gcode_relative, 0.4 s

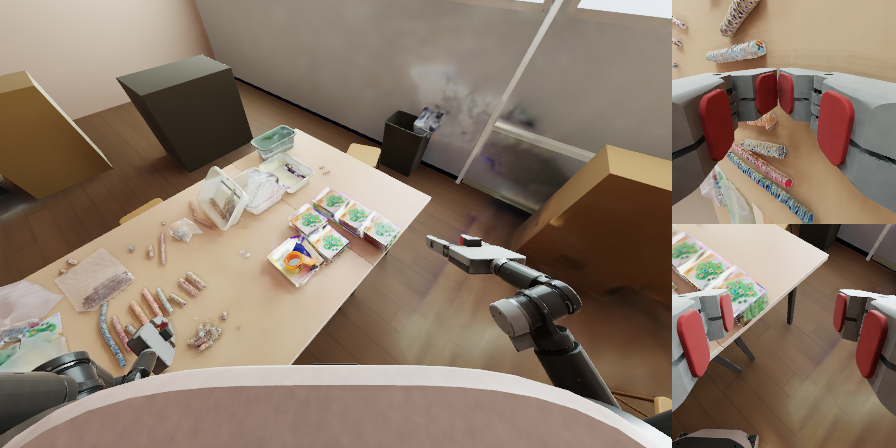R 536 -398 326, 74 1 -67, 1 -100 -1, 105. L 329 698 10, 53 47 -71, -55 -45 -70, 12. Base. Camera 80 -1 1007, 61 0 -79, 0 -100 0

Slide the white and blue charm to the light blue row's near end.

T1 G91 G1 X0.0 Y0.0 Z0.0 A0.0 B0.0 C0.0 S105.1
T2 G91 G1 X7.4 Y-3.2 Z-0.4 A-0.1 B-0.1 C1.4 S12.2
